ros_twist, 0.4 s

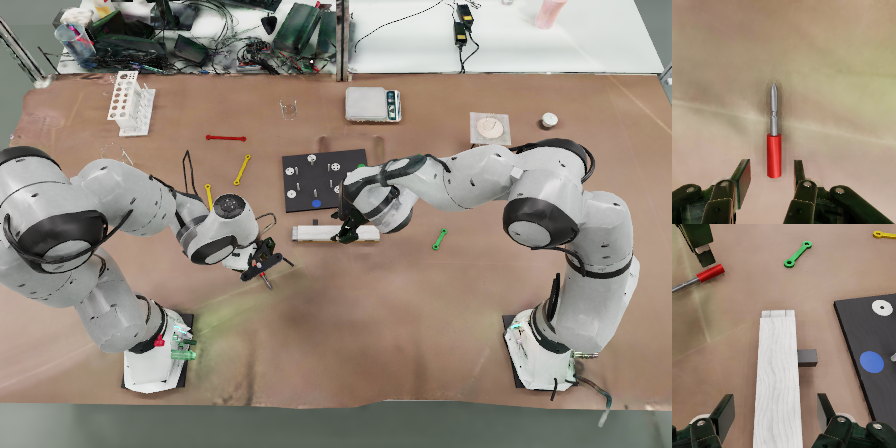R 310 38 61, 0 62 -79, 100 0 -1, 72. L 196 263 50, 0 0 -100, -56 83 0, 40. Camera -300 28 1286, 45 0 -89, 0 -100 0

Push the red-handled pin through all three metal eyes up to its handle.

right_twist: {linear: {x: 0.002, y: 0.015, z: -0.030}, angular: {x: 0.00, y: 0.00, z: 0.00}}
right_gripper: {position: 0.072}
left_twist: {linear: {x: 0.001, y: -0.002, z: -0.022}, angular: {x: 0.00, y: 0.00, z: 0.00}}
left_gripper: {position: 0.040}
